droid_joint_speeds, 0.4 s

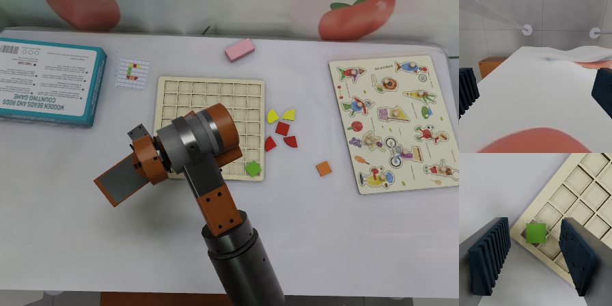R joints 128 -111 -108 -75 -1 101 -11, 459 9 72, 24 17 -96, 60 -80 0, 38. L joints -68 19 -145 130 -125 -103 35, 262 466 350, -1 2 -100, 100 -1 -1, 88. Camera 321 -107 656, 24 -2 -97, -2 -100 2

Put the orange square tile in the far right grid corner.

[0.03, 0.03, -0.04, -0.02, 0.07, 0.03, 0.05, 0.57, 0.00, 0.00, 0.00, 0.00, 0.00, 0.00, 0.00, 0.00]
